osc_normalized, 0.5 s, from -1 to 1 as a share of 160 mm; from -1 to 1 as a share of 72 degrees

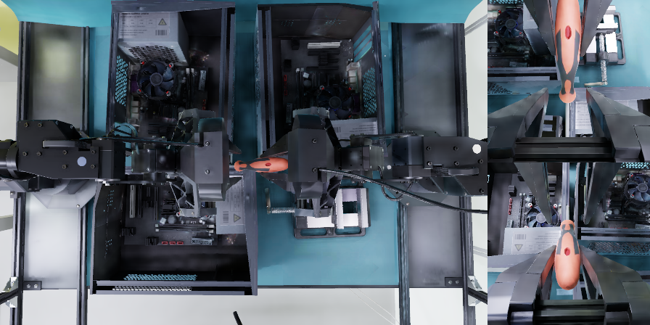R -1 -35 346, -1 71 -70, 100 1 -1, 21. L -1 19 331, 0 -71 -71, -100 -1 1, 37. Camera -19 14 830, 5 -2 -100, -1 -100 2

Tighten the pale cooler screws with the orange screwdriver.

[0.000, 0.000, 0.000, 0.000, 0.000, 0.000, 1.00, -0.004, -0.053, -0.051, 0.000, 0.000, 0.000, -0.01]
